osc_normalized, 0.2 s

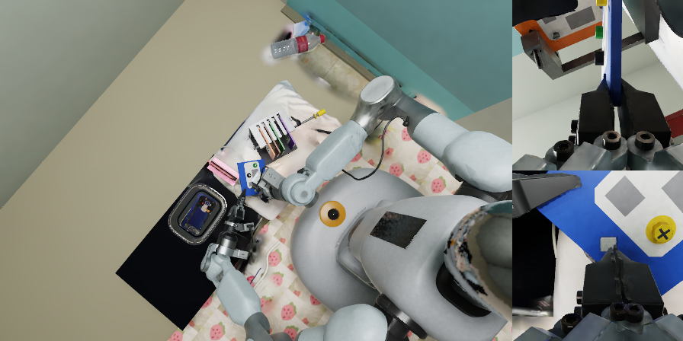R 376 105 101, 33 22 -92, 12 -98 -19, 0. L 414 139 93, 35 -93 -10, 33 23 -92, 5. Camera 347 147 1286, 7 -8 -99, -78 -63 0

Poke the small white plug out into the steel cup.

[0.000, 0.001, -0.004, 0.000, 0.000, 0.000, 1.00, 0.007, 0.014, -0.007, 0.007, 0.003, 0.005, 1.00]
